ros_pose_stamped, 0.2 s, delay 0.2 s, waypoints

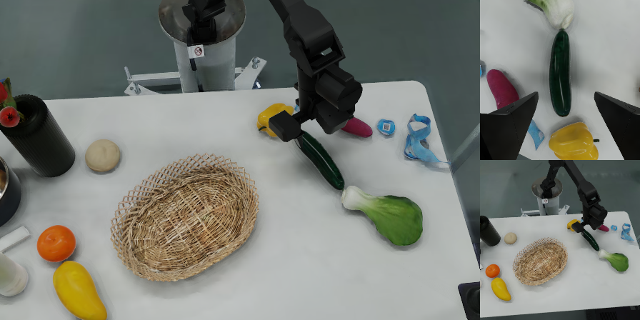R 393 211 93, 25 12 -96, 44 -90 0, 73. Camera 892 -9 968, -46 6 -89, 11 99 1
pose: {position: {x: 0.3931, y: 0.2112, z: 0.0932}, orientation: {x: -0.964, y: -0.226, z: -0.136, w: 0.031}}
gripper: {position: 0.0726}

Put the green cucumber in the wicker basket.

pose: {position: {x: 0.3920, y: 0.2194, z: 0.0932}, orientation: {x: -0.963, y: -0.231, z: -0.134, w: 0.031}}
gripper: {position: 0.0740}
